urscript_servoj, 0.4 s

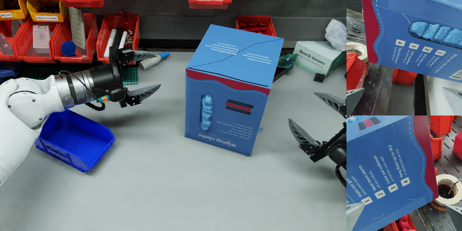R joints -16 -13 -18 -90 -1 -41 -37, 531 -227 159, 70 69 20, 17 -43 89, 76. L joints 37 -47 -45 -61 4 -51 -26, 636 108 162, 48 -88 -4, -24 -9 -97, 75. Camera 69 30 647, 66 4 -75, 6 -100 0
servoj([-0.2758, -0.2193, -0.3068, -1.5733, -0.0237, -0.7169, -0.6382]) # right
rq_move(0) # right
servoj([0.6428, -0.8139, -0.7827, -1.0695, 0.0629, -0.8863, -0.4545]) # left
rq_move(4) # left

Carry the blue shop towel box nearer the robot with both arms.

servoj([-0.2325, -0.3502, -0.2713, -1.3239, -0.2363, -0.8564, -0.6566]) # right
servoj([0.5743, -0.9267, -0.7688, -0.9001, 0.2562, -1.0383, -0.3364]) # left
rq_move(0) # left
